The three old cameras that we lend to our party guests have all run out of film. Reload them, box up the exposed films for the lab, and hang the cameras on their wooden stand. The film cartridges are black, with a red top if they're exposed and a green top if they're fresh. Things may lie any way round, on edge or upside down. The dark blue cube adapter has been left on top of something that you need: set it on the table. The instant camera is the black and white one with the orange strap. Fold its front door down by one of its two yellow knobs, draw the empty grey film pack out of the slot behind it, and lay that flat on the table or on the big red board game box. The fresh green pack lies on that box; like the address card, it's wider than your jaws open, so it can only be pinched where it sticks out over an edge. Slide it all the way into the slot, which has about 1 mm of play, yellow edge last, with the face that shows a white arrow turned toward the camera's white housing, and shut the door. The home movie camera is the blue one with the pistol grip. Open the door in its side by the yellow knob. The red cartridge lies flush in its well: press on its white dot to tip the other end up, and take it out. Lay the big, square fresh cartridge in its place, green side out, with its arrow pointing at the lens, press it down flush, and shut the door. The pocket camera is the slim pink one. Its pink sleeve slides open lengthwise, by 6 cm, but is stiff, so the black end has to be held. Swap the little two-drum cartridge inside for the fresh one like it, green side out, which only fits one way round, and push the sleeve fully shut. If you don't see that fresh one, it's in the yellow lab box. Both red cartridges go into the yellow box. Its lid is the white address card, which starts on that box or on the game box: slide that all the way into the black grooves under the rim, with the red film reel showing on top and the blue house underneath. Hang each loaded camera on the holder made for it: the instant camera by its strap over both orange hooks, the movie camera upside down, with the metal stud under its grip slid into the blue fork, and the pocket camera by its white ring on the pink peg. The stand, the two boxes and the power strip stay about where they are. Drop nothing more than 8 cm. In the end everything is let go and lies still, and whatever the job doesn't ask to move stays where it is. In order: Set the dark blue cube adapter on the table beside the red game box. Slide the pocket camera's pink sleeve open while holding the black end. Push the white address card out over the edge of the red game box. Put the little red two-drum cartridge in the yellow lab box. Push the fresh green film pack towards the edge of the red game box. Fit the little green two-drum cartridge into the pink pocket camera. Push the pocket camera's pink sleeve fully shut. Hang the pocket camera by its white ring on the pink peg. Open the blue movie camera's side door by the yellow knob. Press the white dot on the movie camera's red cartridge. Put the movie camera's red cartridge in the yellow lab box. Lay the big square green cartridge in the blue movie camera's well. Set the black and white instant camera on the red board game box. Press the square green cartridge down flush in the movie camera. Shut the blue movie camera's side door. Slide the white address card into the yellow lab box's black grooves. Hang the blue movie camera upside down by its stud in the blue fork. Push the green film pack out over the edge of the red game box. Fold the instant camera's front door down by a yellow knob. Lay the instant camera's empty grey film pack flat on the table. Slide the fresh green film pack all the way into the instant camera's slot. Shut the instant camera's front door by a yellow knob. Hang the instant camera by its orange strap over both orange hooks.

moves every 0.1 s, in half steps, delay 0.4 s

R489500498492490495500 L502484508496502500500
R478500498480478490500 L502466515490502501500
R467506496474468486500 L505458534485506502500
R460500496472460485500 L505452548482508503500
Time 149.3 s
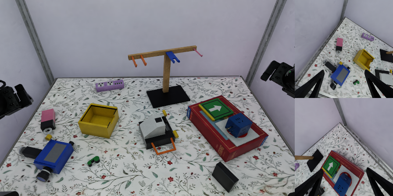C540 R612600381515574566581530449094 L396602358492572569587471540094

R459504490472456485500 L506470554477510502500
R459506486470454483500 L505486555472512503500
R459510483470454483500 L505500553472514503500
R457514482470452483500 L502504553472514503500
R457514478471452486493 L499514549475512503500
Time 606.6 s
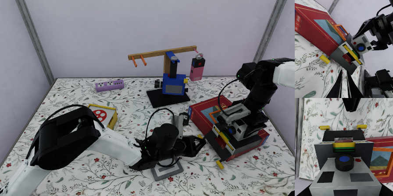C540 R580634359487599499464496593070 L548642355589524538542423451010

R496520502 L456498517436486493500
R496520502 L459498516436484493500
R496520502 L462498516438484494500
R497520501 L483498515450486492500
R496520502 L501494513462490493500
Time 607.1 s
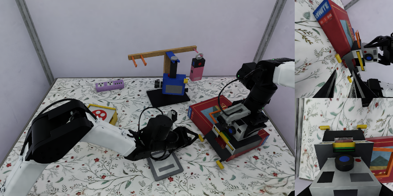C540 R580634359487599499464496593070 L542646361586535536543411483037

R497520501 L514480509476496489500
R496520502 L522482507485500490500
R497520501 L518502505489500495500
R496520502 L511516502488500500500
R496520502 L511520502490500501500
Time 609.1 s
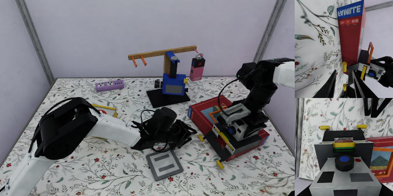C540 R580634359487599499464496593070 L544650367584543533541410513037

R496520502
R496520502
R496520502
R496520502 L505504503
R496520502 L510506506
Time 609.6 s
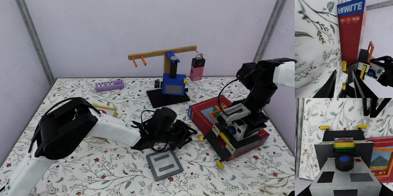C540 R580634359487599499464496593070 L545650366584543532541410515037

R497520501 L515508510
R496520502 L517506511
R497520501 L517504511
R496520502 L517504511
R496520502 L515506510
R496520502 L515510507
R496520502 L515512507
R497520501 L515514507
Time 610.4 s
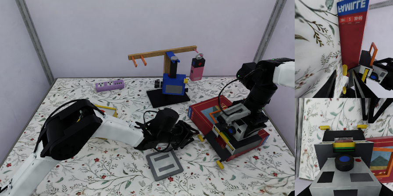C540 R580634359487599499464496593070 L548652368585542532540409514037

R496520502 L515514507499500502500
R496520502 L513514506
R496520502 L508510503
R496520502 L510510504
R496520502 L510508504
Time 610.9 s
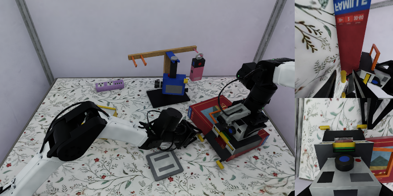C540 R580634359487599499464496593070 L551653370585541532539409514037

R496520502 L510506504
R497520501 L504506500496502502495
R496520502 L501506498496502502495
R496520502 L501504498498502503492
R496520502 L500502500499500502492
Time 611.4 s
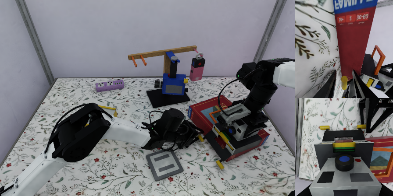C540 R580634359487599499464496593070 L553655371585541532538409513037

R496520502 L499504502499500502492
R496520502 L497504501499500502492
R496520502 L499504502499500502494
R496520502
R497520501
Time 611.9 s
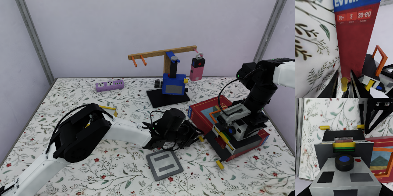C540 R580634359487599499464496593070 L554655371585541531539409514025

R496520502
R496520502
R496520502
R496520502
R497520501
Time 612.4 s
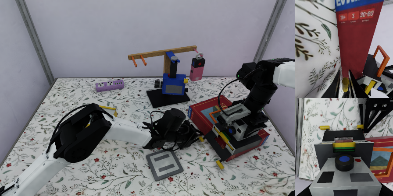C540 R580634359487599499464496593070 L553656371585542531540409515020

R496520502
R496520502
R496520502
R496520502
R497520501
R497520501
R496520502
R496520502
R496520502
R497520501
R496520502 L497492498501500498500
R496520502 L493488496503498495500
R496520502 L490482496504498493500
R496520502 L487476494504498490500
R496520502 L485470493504498490500
R497520501 L485462493504498490500
R497520501 L484456492504498490500
R496520502 L484452492504500490500
R496520502 L485448493505500489500
R497520501 L489442495505500489500
R497520501 L490436496506500487500
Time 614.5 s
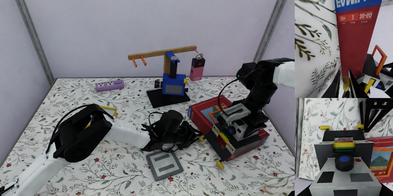C540 R580634359486599499464496593070 L553655371587538532536408513020

R497520501 L492430497507500485500
R497520501 L494420498507500485500
R497520501 L498410499508500484500
R496520502 L503406499506498487500
R497520501 L504404500504498490500
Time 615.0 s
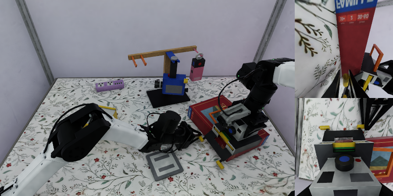C540 R580634359486599499464496593070 L551655370587537532534407513020

R496520502 L511396502504498493500
R496520502 L516388505503500495500
R497520501 L523382508503500495500
R497520501 L528374508506500494500
R497520501 L536368511507500493500
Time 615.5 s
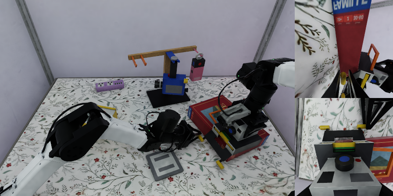C540 R580634359486599499464496593070 L551653370587537532535407513020

R496520502 L544360513510500488500
R496520502 L543362515515500481500
R496520502 L544362513520500472500
R496520502 L544362513522500465500
R496520502 L545362515524500463500
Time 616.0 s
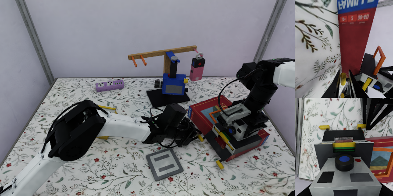C540 R580634359486599499464496593070 L551653370581551529547414520020

R496520502 L544362516524500463500
R496520502 L545362515524500463500
R496520502 L544364516525500461500
R496520502 L548364521524500463500
R496520502 L553364522524500463500
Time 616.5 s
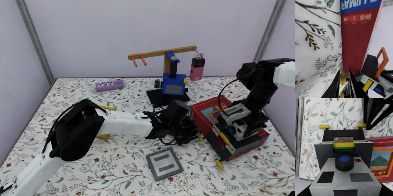C540 R580634359486599499464496593070 L551653370578557527552418523020

R496520502497494501490 L551366520522500465500
R493522500497490501490 L556372519522502462500
R490522501497488501490 L551398513518502469500
R491520499497490501490 L513486494503502495500
R491520499497490501490 L494554484491502514500
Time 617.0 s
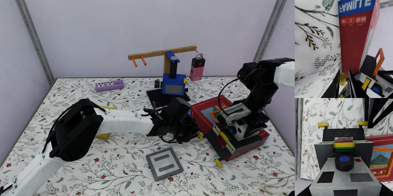C540 R580634359487599499467496594070 L551650371577558528553418523020

R493520500497492501490 L484592480488502523500
R493520500497492501490 L481598481487502525500
R493520500497492501490 L481598481487502525500
R493520500497492501490 L482598479487502525500
R493520500497492501490 L481598481487502525500
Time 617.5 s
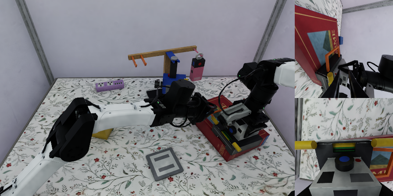C540 R580634359487599500466496594070 L561622376589531535530405509020

R493520500497492501490 L483592482488502523500
R493520500497492501490 L484572488490500520500
R493520500497492501490 L489556488490502515500
R493520500497492501490 L495536490494502510500
R493520500497492501490 L502516494
R493520500497492501490 L502516494
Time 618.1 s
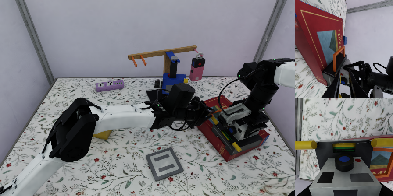C540 R580634359487599500466496594070 L559630375586538535536407513019

R493520500497492501490 L502516494
R493520500497492501490 L502514494
R493520500497492501490 L500514496
R493520500497492501490 L502514494
R493520500497492501490 L502514494
R493520500497492501490 L502510494
R493520500497492501490 L503508495
R493520500497492501490 L508500495
R493520500497492501490 L509496496500504496500
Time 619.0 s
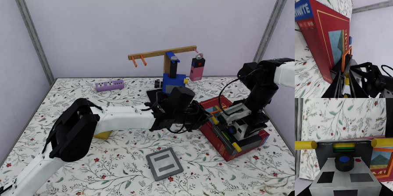C540 R580634359487599500466496594070 L558633375584541534539409514019

R493520500497492501490 L509494496502504494500
R493520500497492501490 L509492496502504494500
R493520500497492501490 L509492496502504494500
R493520500497492501490 L509490496502502494500
R493520500497492501490 L509488496502502494500
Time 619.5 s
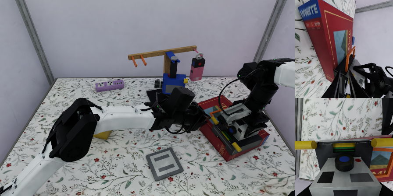C540 R580634359487599500466496594070 L557635374583545533542411516019

R493520500497492501490 L507484500504500493500
R493520500497492501490 L499474521506494494500
R493520500497492501490 L493472529507492493500
R493520500497492501490 L492476528506492494500
R493520500497492501490 L490480527505490496500
